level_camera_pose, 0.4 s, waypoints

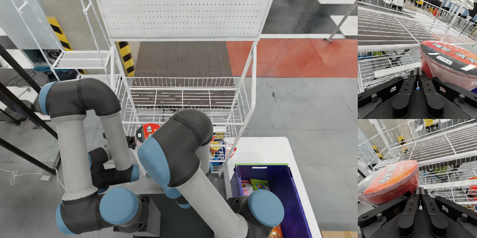R -87 888 426, -21 45 87, 95 29 9, 1. L -226 900 469, 63 42 65, 77 -34 -53, 1. Camera 1817, -1 84 54, 100 1 0
R478722356479545587595529509001 L443725367563542565577466447001

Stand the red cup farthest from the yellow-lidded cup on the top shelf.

R487707361480540589595530508000 L454710372565539565576469442001
